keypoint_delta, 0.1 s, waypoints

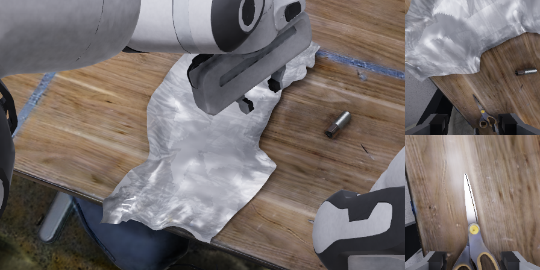R 282 809 258, 1 100 0, 54 -1 84, 50. L 88 652 420, 25 93 -28, 77 -2 64, 45. Camera 889, 0 88 47, 100 0 0

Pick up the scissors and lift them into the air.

R501519504503499502493501497 L515515503501497495512496496
